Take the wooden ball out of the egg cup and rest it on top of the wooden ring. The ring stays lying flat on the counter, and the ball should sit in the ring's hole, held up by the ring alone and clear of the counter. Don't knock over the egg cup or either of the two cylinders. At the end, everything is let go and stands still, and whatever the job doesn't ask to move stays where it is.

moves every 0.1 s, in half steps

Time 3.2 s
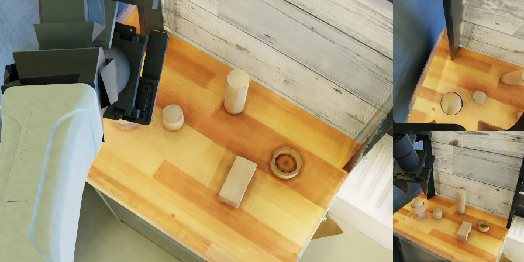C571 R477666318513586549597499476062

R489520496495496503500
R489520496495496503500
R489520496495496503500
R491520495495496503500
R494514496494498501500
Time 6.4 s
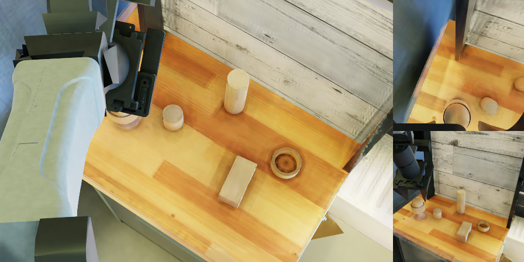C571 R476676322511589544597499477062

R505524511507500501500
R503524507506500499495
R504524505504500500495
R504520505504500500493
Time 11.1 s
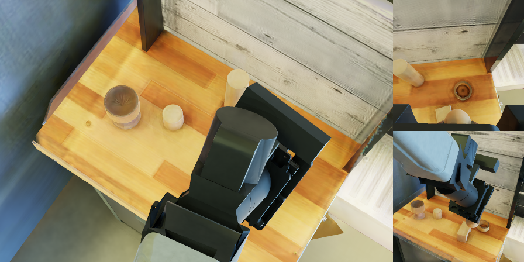C571 R520675296545572553577500436036

R524476508514508487490
R522482505512508488490
R521490503511508490490
R521494501511508490490
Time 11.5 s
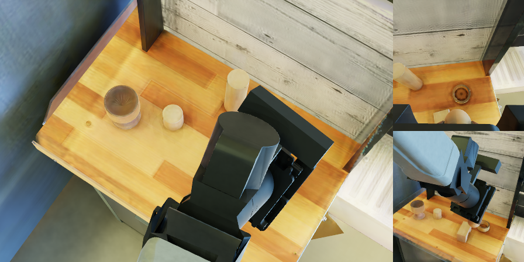C571 R521676296546570554576500435036

R519494502509508491490
R515492504507506492490
R513490505507506492490
R512488503505506493490
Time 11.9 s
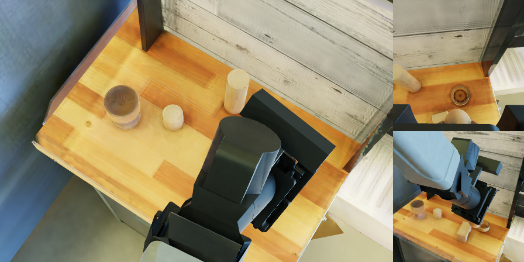C571 R522676296547568555575501434036

R512490501505506493490
R512490501504506494490
R511490499504504494490
R507490501502504495490
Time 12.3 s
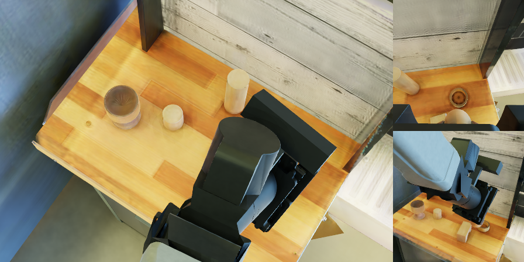C571 R523676296550567555574500433036

R504492500
R503494501
R501494502
R499496503
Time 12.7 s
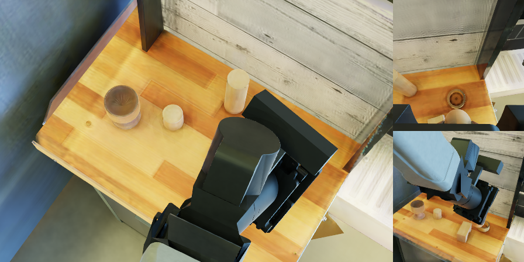C571 R523675296551566554574499432036

R499496503
R499496503
R499496503
R498496501
R498496501
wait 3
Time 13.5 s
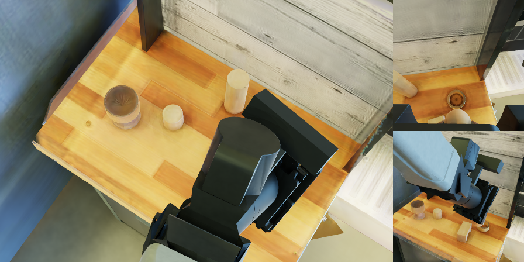C571 R524675296551566555574499432036

hold
R515508517
R532516534
R540524547
R543524553
R537514553506496499490
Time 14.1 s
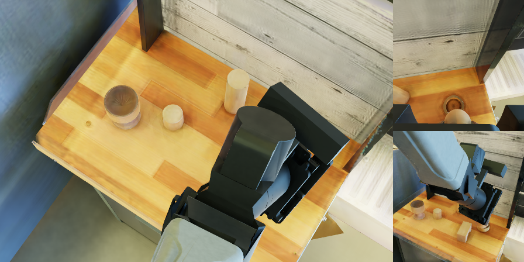C571 R527679298552568552572498431036

R526504545508494498490
R518508538506494499490
R514512533504494500490
R513516532503494501490
